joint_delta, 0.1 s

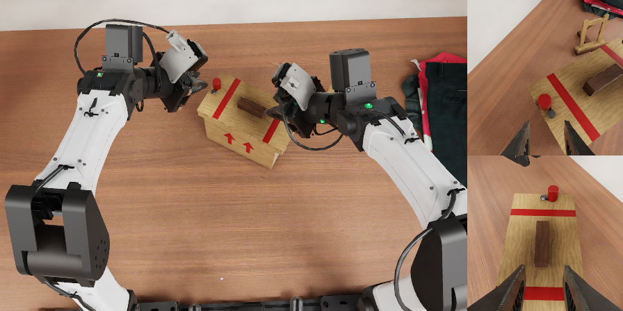R joints 11 95 68 -24 -36 -36, 396 -66 192, 40 69 -61, 87 -50 1, 32. L joints -7 106 85 -30 39 39, 455 87 202, 40 -69 -61, -86 -50 1, 28. Camera 24 31 896, 36 -1 -93, -4 -100 0

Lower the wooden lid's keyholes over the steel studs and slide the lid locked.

done
